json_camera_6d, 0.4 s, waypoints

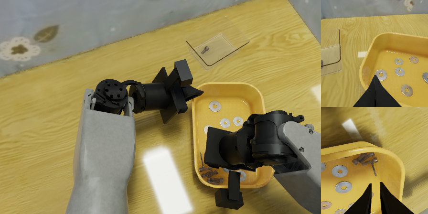R 107 103 617, -29 28 92, -95 -23 -23, 13. L 84 -30 653, 88 -8 47, 28 89 -37, 0. Camera 662, 0 -40 -92
{"right": {"position": [0.107, 0.103, 0.617], "rotation": [-0.147, 0.933, -0.329, -0.945, -0.230, -0.232], "gripper": 0.013}, "left": {"position": [0.084, -0.030, 0.653], "rotation": [0.387, -0.457, -0.801, 0.279, 0.886, -0.371], "gripper": 0.000}}

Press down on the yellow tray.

{"right": {"position": [0.103, 0.109, 0.633], "rotation": [-0.100, 0.935, -0.340, -0.963, -0.177, -0.204], "gripper": 0.012}, "left": {"position": [0.084, -0.022, 0.662], "rotation": [0.401, -0.480, -0.780, 0.294, 0.874, -0.386], "gripper": 0.000}}
